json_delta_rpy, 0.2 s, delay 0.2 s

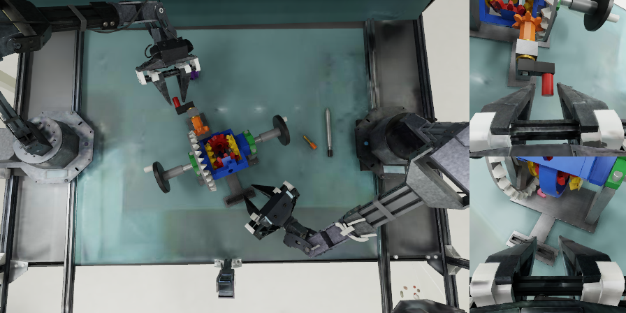R -137 -68 60, 56 60 -57, 73 -69 0, 31. L 110 129 93, -78 -15 -61, -37 90 25, 30. Camera -161 -10 797, 16 -2 -99, -2 -100 2

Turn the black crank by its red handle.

{"right": {"grip": 0.52}, "left": {"position": {"x": 0.4, "y": -0.2, "z": -0.3}, "grip": 0.51}}
